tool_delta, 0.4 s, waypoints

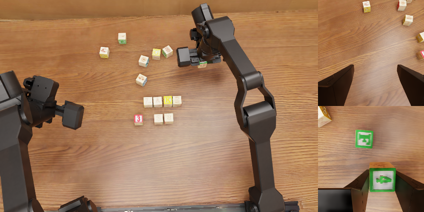R 146 831 486, -2 99 17, 99 0 14, 26. L -277 700 279, 17 82 55, 95 0 -30, 59. Camera 904, -1 93 36, 100 1 0

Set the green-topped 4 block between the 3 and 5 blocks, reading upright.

R437419487509498436493 L500500500500500500501
